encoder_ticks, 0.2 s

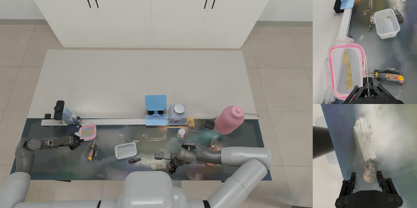R joints 89 51 -121 -128 74 54 3, 210 -105 40, -11 23 -97, 97 -17 -15, 46. L joints -15 97 44 -81 -51 -30 -65, 344 413 142, 25 -70 -66, -97 -16 -20, 2. Camera 68 -9 1262, 42 -1 -91, 0 -100 1
3058,2625,670,596,2888,2662,2084,46,1880,3148,2547,1121,1462,1703,1304,2

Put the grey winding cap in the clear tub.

3051,2615,661,608,2882,2652,2080,46,1880,3148,2547,1121,1462,1703,1304,0
